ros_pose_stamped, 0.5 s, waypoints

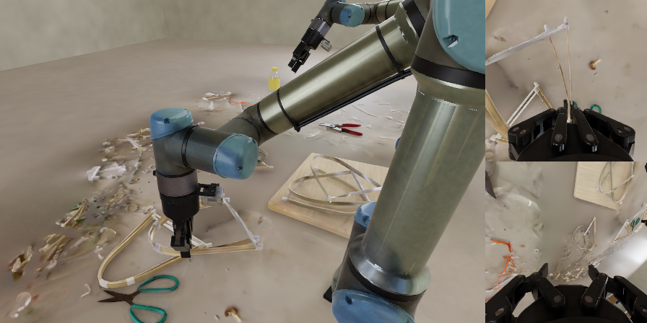R 637 -282 313, 29 50 -82, -35 85 39, 87. L 327 543 89, -1 2 -100, -68 73 2, 7. Camera -107 822 594, 60 -64 -48, -73 -68 0
right_pose: {position: {x: 0.6375, y: -0.2822, z: 0.3131}, orientation: {x: -0.137, y: 0.943, z: 0.235, w: 0.191}}
right_gripper: {position: 0.0873}
left_pose: {position: {x: 0.3273, y: 0.5426, z: 0.0895}, orientation: {x: 0.366, y: -0.930, z: -0.012, w: 0.001}}
left_gripper: {position: 0.0070}

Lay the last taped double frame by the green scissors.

right_pose: {position: {x: 0.6374, y: -0.2822, z: 0.3131}, orientation: {x: -0.137, y: 0.943, z: 0.235, w: 0.190}}
right_gripper: {position: 0.0874}
left_pose: {position: {x: 0.2392, y: 0.6460, z: 0.0573}, orientation: {x: 0.348, y: -0.937, z: -0.020, w: -0.018}}
left_gripper: {position: 0.0000}
